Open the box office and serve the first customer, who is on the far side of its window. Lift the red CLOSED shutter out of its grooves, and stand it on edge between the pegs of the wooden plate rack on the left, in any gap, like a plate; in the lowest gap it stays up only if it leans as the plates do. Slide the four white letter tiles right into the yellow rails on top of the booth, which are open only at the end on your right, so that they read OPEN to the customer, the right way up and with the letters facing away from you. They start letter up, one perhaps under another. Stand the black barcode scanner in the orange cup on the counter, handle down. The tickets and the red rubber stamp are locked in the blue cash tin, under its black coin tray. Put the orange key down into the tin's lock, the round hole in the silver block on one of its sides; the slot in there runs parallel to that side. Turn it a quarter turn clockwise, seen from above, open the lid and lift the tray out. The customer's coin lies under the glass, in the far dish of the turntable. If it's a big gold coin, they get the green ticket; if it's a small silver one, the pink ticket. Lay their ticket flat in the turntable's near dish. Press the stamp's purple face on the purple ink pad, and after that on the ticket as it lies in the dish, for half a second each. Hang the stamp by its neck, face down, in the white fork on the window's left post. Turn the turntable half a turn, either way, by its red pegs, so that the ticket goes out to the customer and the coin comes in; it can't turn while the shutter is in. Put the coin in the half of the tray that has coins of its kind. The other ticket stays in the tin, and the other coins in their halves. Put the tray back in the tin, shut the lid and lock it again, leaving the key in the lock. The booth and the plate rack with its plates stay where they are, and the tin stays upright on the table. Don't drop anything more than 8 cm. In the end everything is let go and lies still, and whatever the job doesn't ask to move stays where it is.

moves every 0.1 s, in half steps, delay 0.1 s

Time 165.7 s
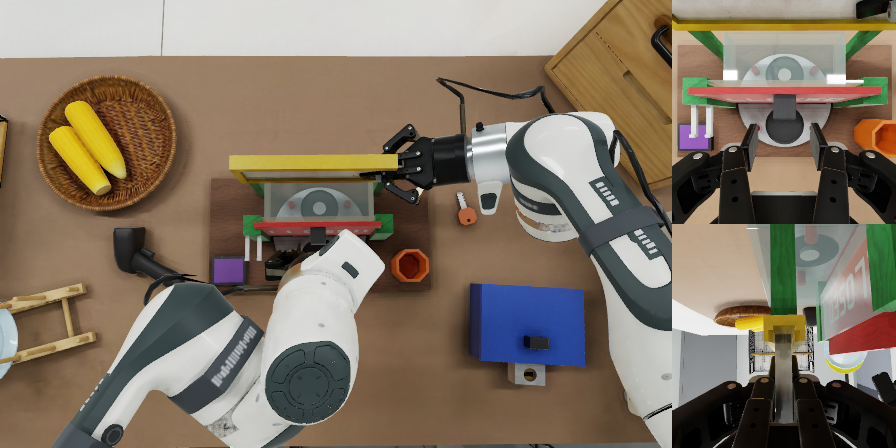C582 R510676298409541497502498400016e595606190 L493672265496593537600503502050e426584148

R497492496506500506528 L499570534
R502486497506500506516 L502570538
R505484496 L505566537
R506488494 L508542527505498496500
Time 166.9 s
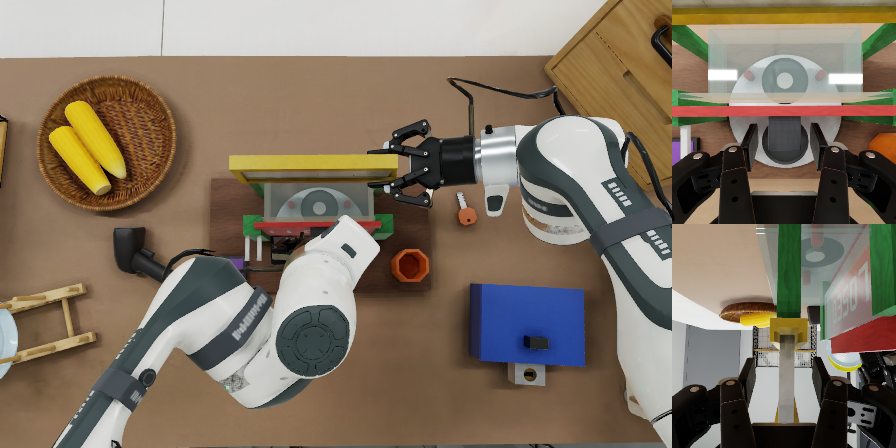C582 R515675298408538500501501400050e597605189 L493685271496593537600503502050e428587156

R576502492 L498504499
R578502491 L499504497
R574504491497494498500 L497504496
R566506489497494498500 L497502496
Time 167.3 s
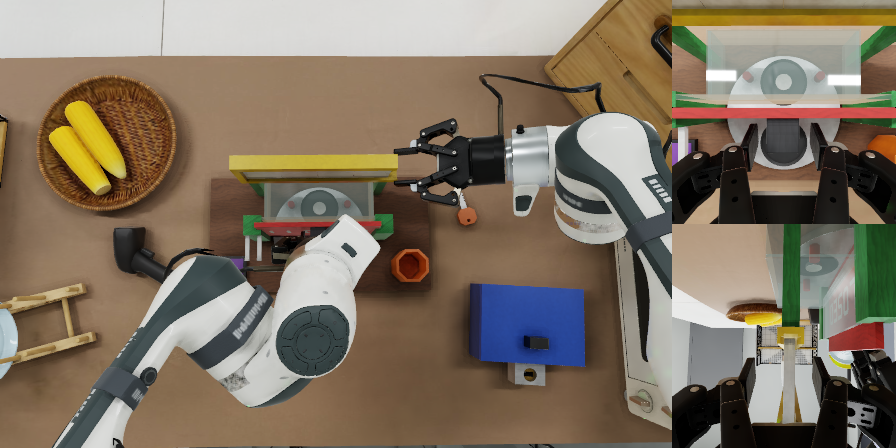C582 R527675299407537501500501400050e601604188 L493685271496593537600503503050e428587156

R548506488497494496500
R538508489497494496500
R532506488497492496500
R529506489497492496500
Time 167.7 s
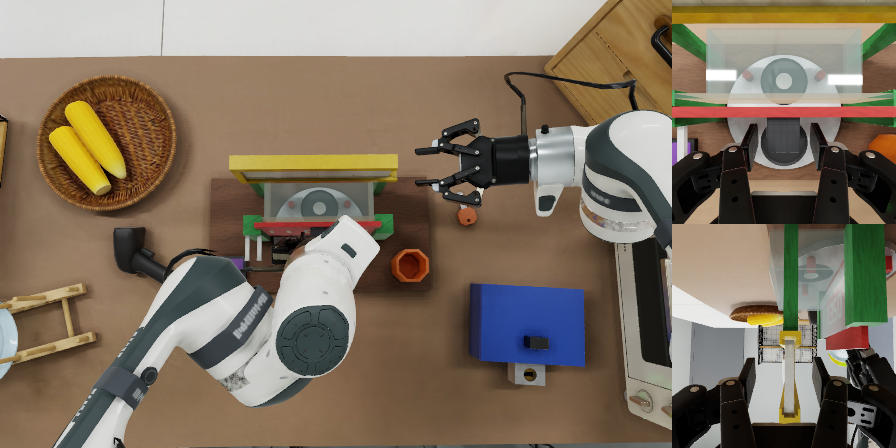C582 R533675299407537501499500400050e603604188 L493686271496593537600503502050e428587156

R528506490497494496500
R525506491499494497500
R524506490500494496500
R524506490498494495500
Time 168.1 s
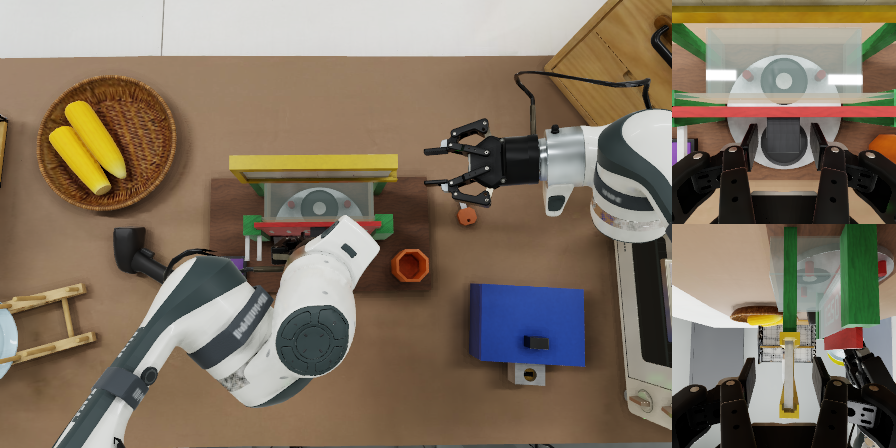C582 R537675299407537501500501400050e604604188 L493686271496593537600503502050e428587156

R522506489497494496500
R517506489497494496500
R511506488497494496500
R509508489497492496500
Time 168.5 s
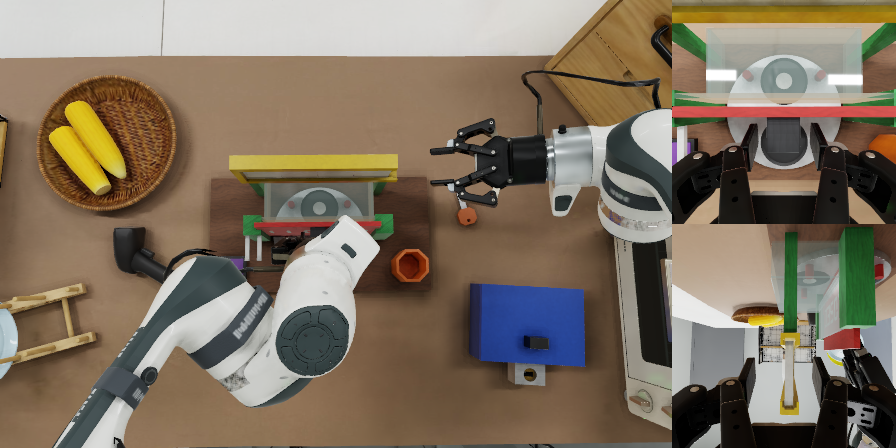C582 R539675299407537501499501400050e605604188 L493686271496593537600503502050e428587156

R504506489497492496500
R506506490497494496500
R505506491497494496500
R506504494497496496500
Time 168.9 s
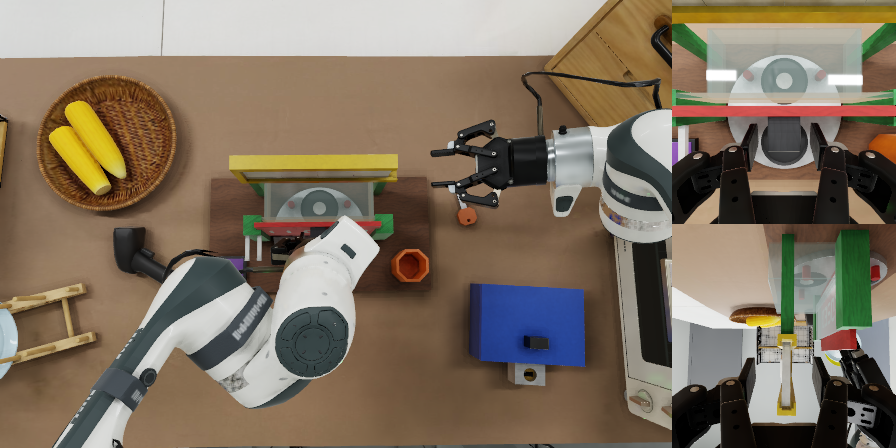C582 R539676298407537499501500400050e605604188 L492686270496593537600503502050e428587156

R504502497
hold
R498498503
R497498505
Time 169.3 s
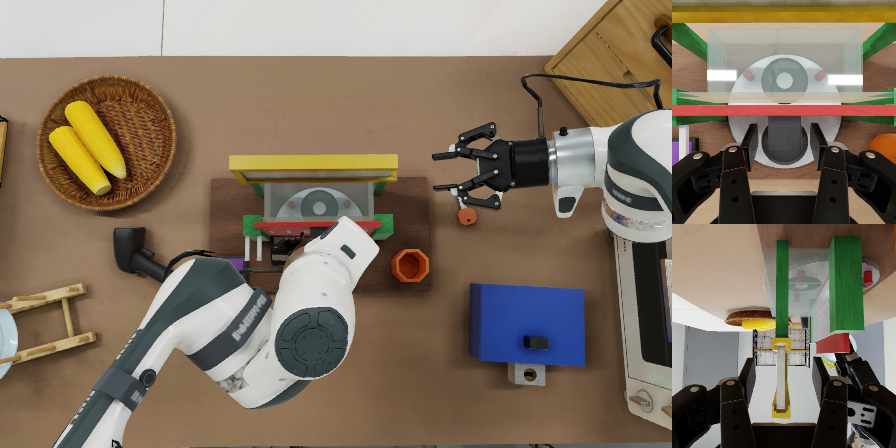C582 R540676297408538498502500400050e605603188 L492686270496593537600503502050e428587156

R497500505
R498500503
R496502503
R496502503
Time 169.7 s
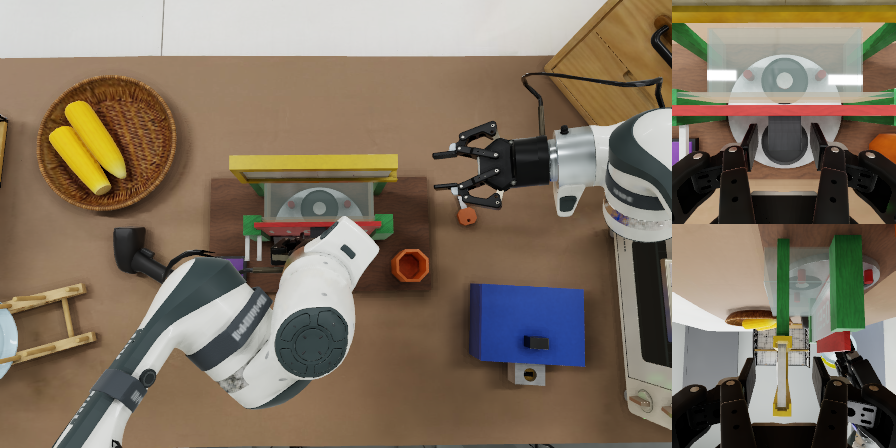C582 R540676298408538498502500400050e605604188 L492686270496593537600503502050e428587156

R496504503
R497504501
R497504501
R497504501
R499504502
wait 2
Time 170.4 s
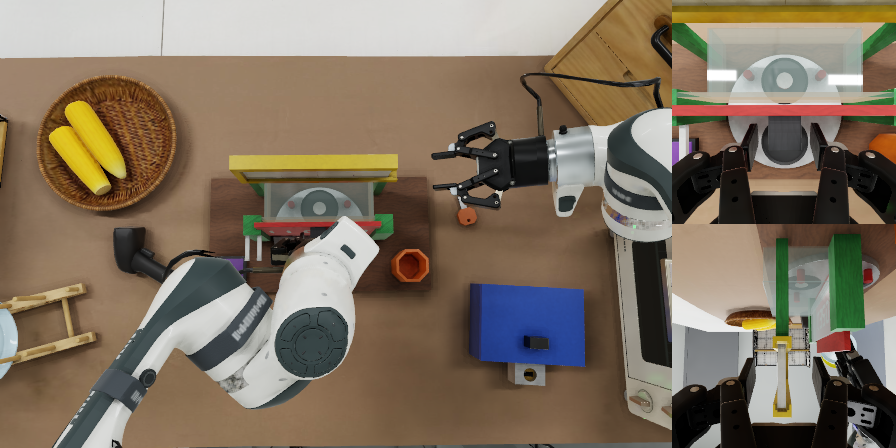C582 R540676297408538498502499400050e605604188 L492686270496593537600503502050e428587156

hold
hold
hold
R506506497510488494500 L500500500500500500460
R513514493517478489500 L500500500500500500460
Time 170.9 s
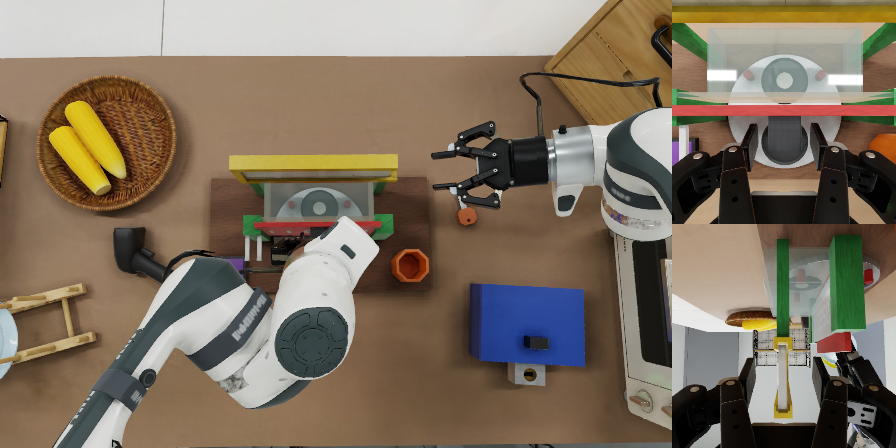C582 R540676298408539497503499400050e605604189 L492686270496593537600503502048e428587156

R518518492524466486500 L500500500500500500460
R523522492529462484500 L500500500500500500468
R524526493530458483500 L500500500500500500473
R524526493532456483500 L500500500500500500473
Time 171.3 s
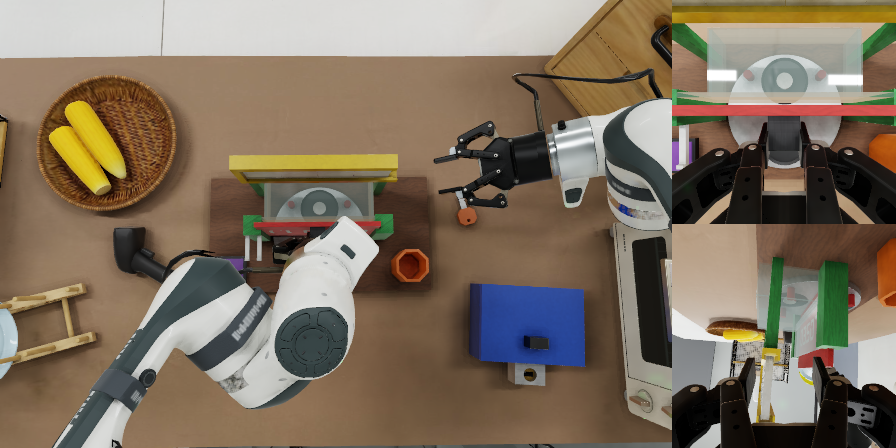C582 R543679295414549487520509402050e605606191 L492685270496593537600503502027e428587156

R523526492532456483500 L500500500500500500473
R522526494532456483500
R522526494532456483500 L502482501
R523524492532454483500 L502462501
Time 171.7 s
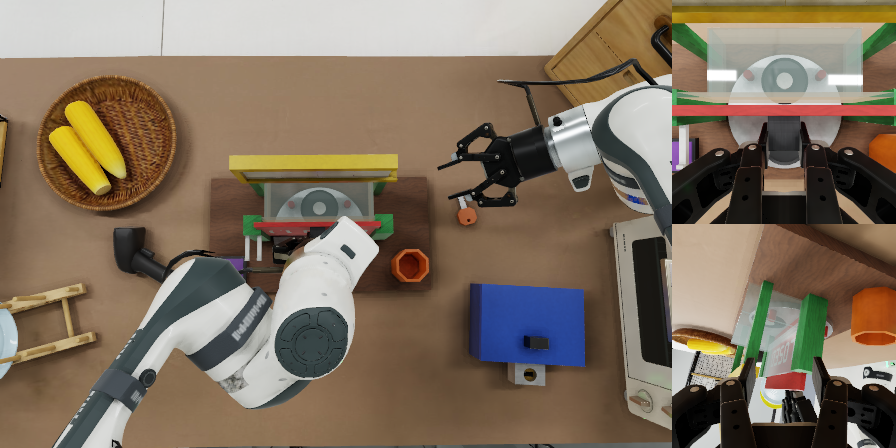C582 R546683294421558479538518409050e604609193 L492685270496593537600503502027e428587156

R521522491532454483500 L502434501
R521522491531456485500 L503406499
R516516493524466490500 L504412497
R516516493522466489500 L504404497
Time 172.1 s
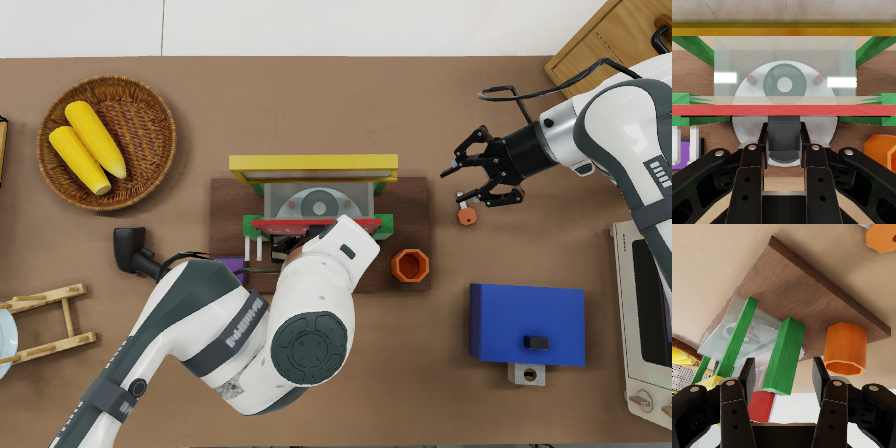C582 R550687293433569473557525422050e603611195 L492679271496592539600503503027e427586154

R518516492522466489500 L506402497
R517514494521468491500 L506414497
R517514491521468491500 L506408497
R519516490524464490500 L507404495
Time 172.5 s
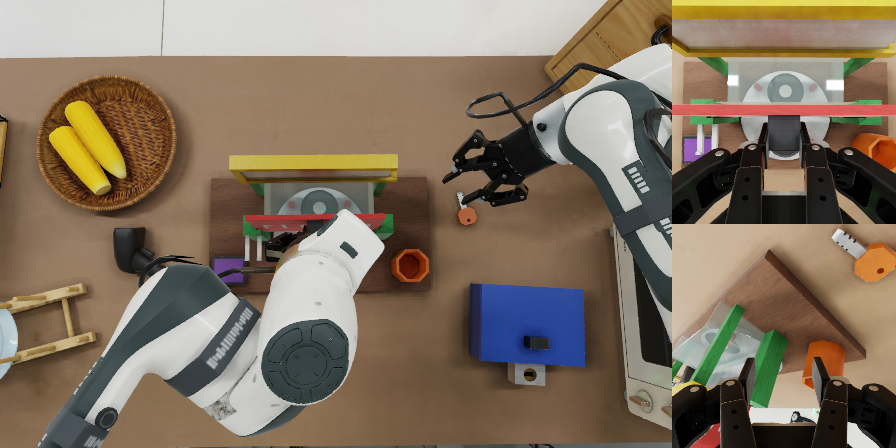C582 R552689292443577471570527435050e601611195 L492666271496592540600503503027e426585150

R517514491521468491500 L507416495
R516514493524468490500 L508410493
R517514494525466489500 L508406493
R516510493524470490500 L508416493494502499490
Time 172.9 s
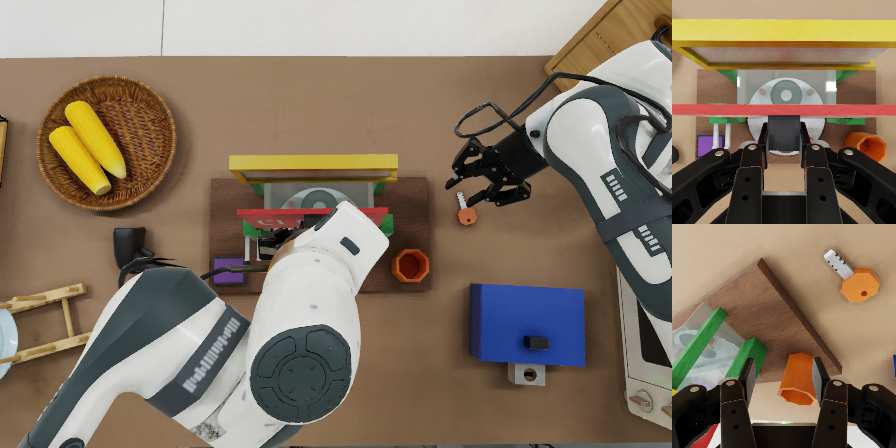C582 R555692291451582469580528446050e600611195 L492655271496591540600503503027e425584148

R517510491525468489500 L485426485494492499490
R518510487526466489500 L461438476493482496490
R518510485524470490500 L451452473493478496490
R518510480524470490500 L434466470494470494490
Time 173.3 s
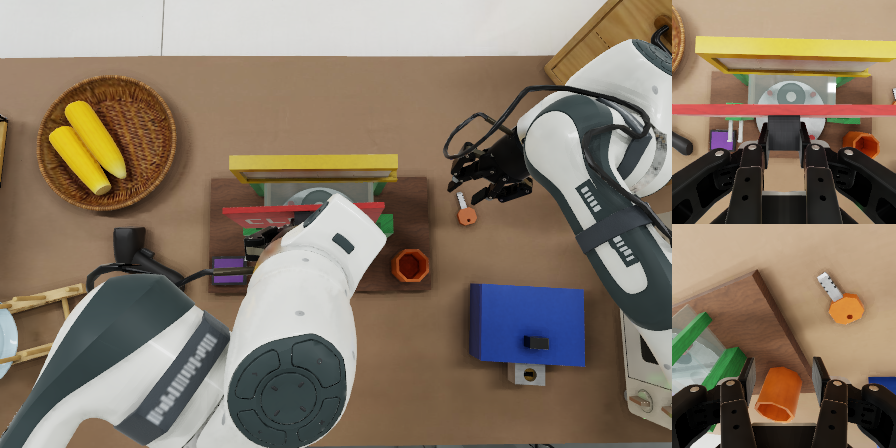C582 R557695291462588472589526463050e598610194 L488645270493592540600504508027e424584146

R519510478524468490500 L424480464494464494490
R520510477524468490500 L416494458494462494490
R521510475522466489500 L411500455494460494490
R521512475522466489500 L408500451494460494490
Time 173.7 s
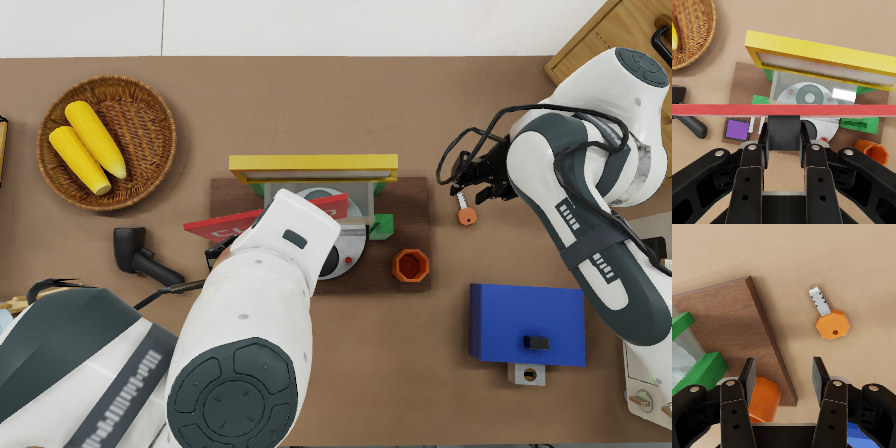C582 R559697291471592475594523475050e597608192 L477642268489592538597502523027e421582142

R521512475522466489500 L408498451495460493490
R519512474524466490500 L409498450497460494490
R520512472525466489500 L409498450497460494490
R520510472522466489500 L412498449497462494490
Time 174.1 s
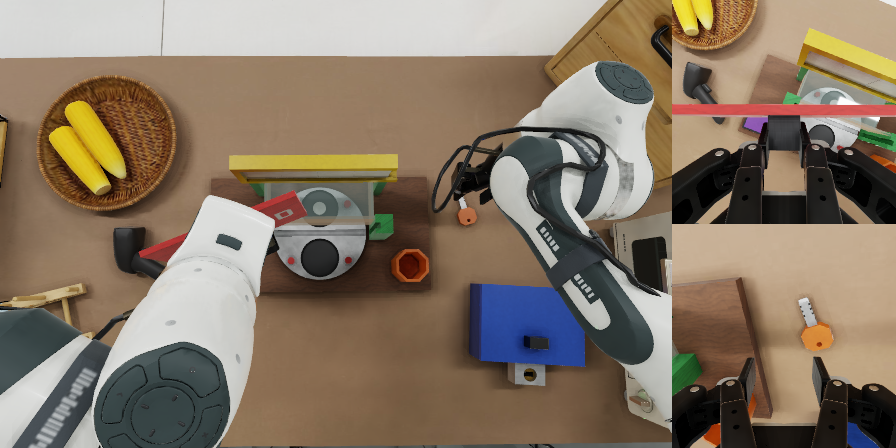C582 R562700291481597482598518493050e595605188 L461643264483592534590501543027e418581135

R521510470522466489500 L411498451497460494490
R521510470522466489500 L411498451497460494490
R521512470522466489500 L413498451497460494490
R522512469523464488500 L413498451497460494490
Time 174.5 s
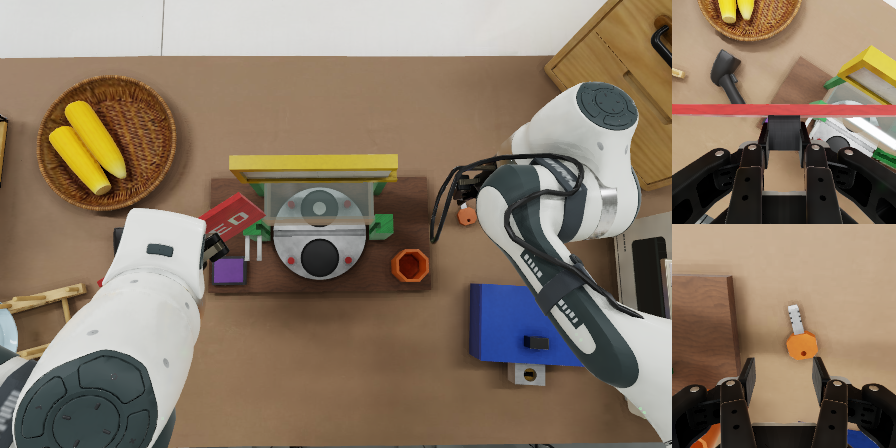C582 R564702290490599489599511507050e595601184 L447643259478593530580500559027e415581129

R520512468523464488500 L413496454497460494490
R520510468522464489500 L415496455497460494490
R515504469516472493500 L415496455497460494490
R511500472509480496500 L415496455497460494490
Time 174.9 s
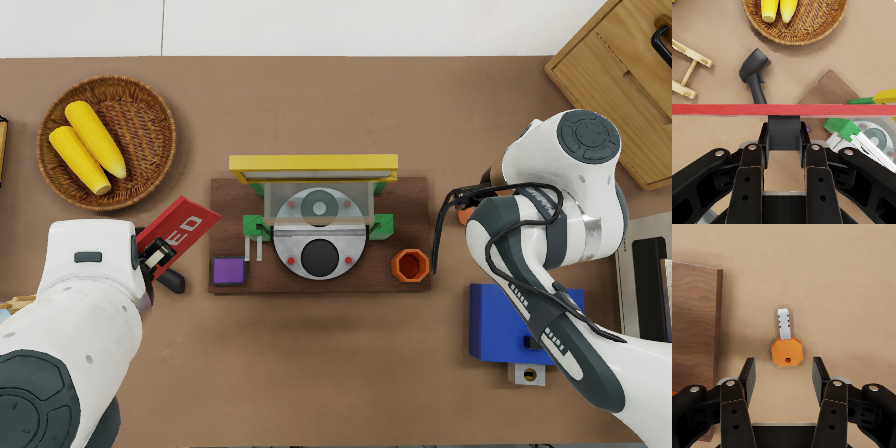C582 R567705289497600498598503521050e594599180 L433643255474593525568499574027e413581124

R507496474505486498500 L417496456497462494490
R504494480504490500500 L417496456497462494490
R503496481503490502500 L417496456497460494490
R503496483503490502500 L420496458498460495490
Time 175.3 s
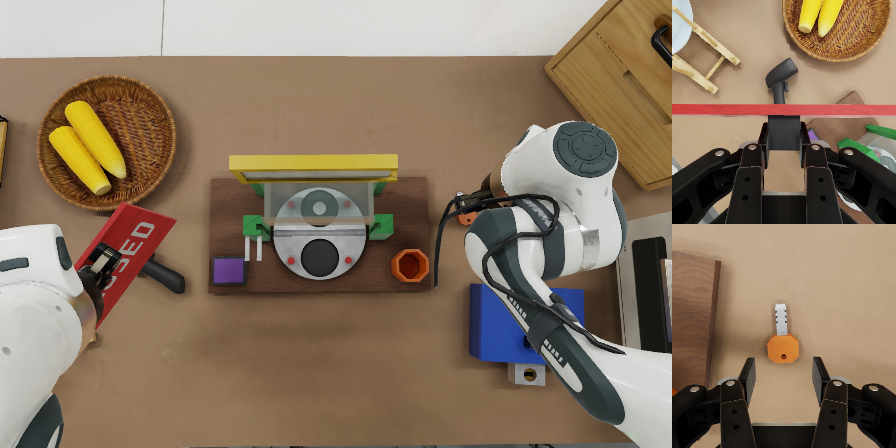C582 R567704288498600499597502523050e595597179 L420644251472594520555498584027e413581120

R503498483502492501500 L420496458498460495490
R501498487 L420496458498460495490
R499498490 L419494460498462495490
R499500497 L417494461498460495490
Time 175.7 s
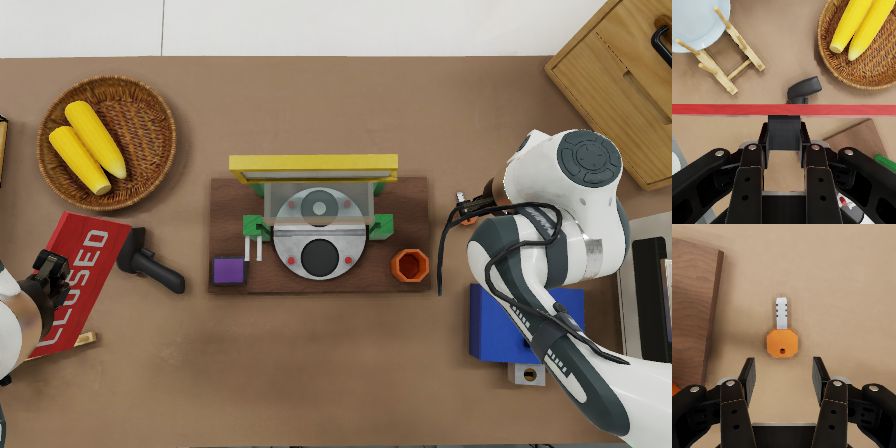C582 R568704286498600500596502527050e595596177 L406644246470594514537498593027e412582118

L417494461498460495490
R498502503 L418494462497460496490
R498502503 L418492462497462496490
R497502505 L417492463497462496490
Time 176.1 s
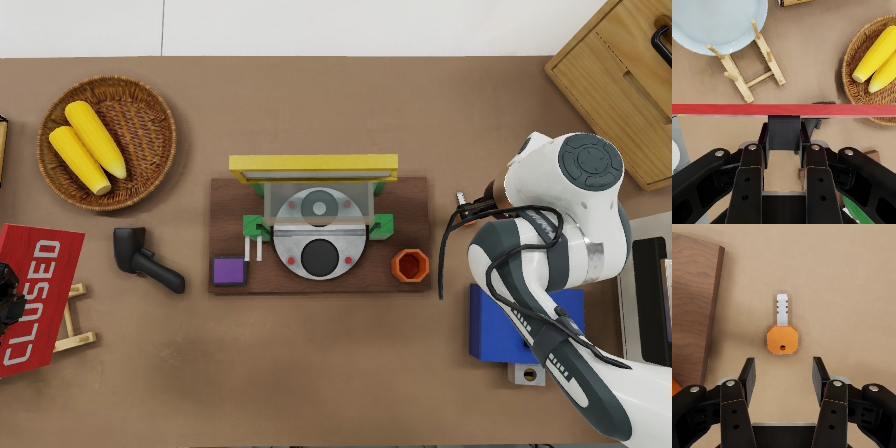C582 R568704285498600500596502527050e595595176 L392644242470595508519497598027e412582116

R497502505 L419492464499462497490
R497502505 L416490465499460497490
R497502505 L416490465497460498490
R497502505 L418490466497460498490
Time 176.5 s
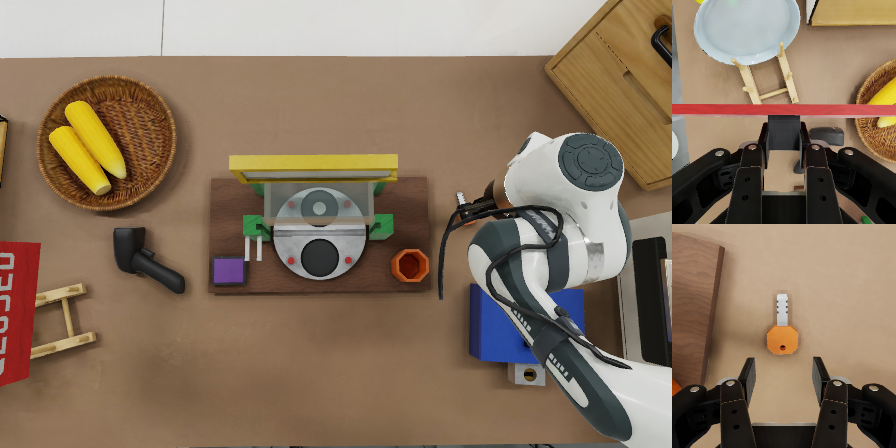C582 R568704285498600500596502527050e595595176 L379645237472596503500497600027e412582116

R497502505 L418492471497462498490
R497502505 L424494476497464498490
R497502505 L432496483496468500490
R498502503 L444496490496474500490
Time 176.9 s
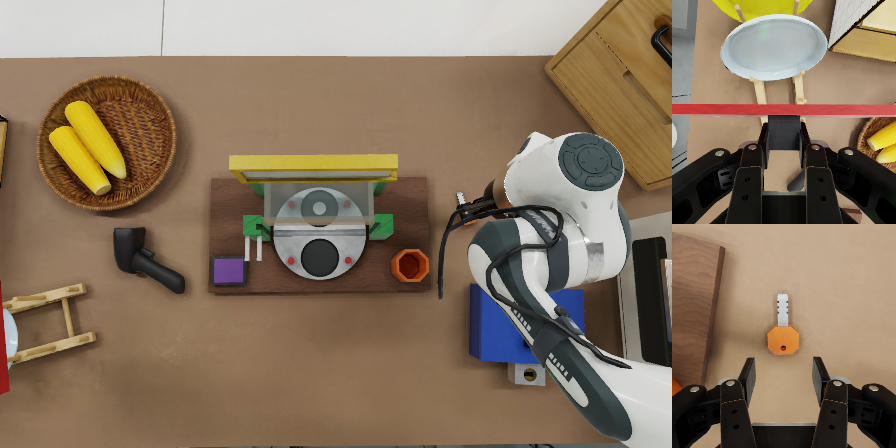C582 R568704285498600500596502527050e595596176 L365646231474596498481497598027e412582116

L464504498495482502490
L479508504496488503490
L491510509496492503490
L492510510498496503490
